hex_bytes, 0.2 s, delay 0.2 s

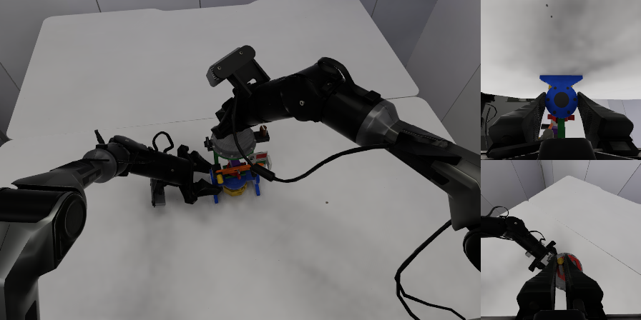R -27 431 432, -55 68 49, 66 -1 75, 9. L -64 644 429, 75 63 17, -22 0 98, 52. Camera 688, 0 80 60, 100 0 0

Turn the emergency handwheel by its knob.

811827818800800800FFF800800800800800800E44
